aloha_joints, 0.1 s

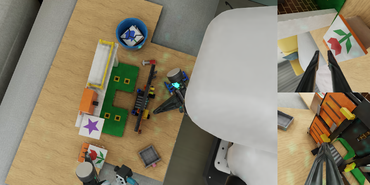R joints -17 -30 71 -5 -8 -23 6, 188 8 85, 68 69 -26, 71 -51 48, 0. L joints -58 59 -82 16 30 2 -22, 318 191 109, 52 -61 -59, -36 47 -80, 16. Camera 202 130 955, 6 -17 -98, -94 -34 0
[-1.015, 1.025, -1.426, 0.276, 0.529, 0.028, -0.382, 0.38, -0.301, -0.517, 1.235, -0.089, -0.136, -0.397, 0.098, 0.00]

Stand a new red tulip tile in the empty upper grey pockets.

[-0.914, 1.071, -1.406, 0.249, 0.501, 0.205, -0.346, 0.41, -0.301, -0.517, 1.235, -0.089, -0.136, -0.397, 0.098, 0.00]
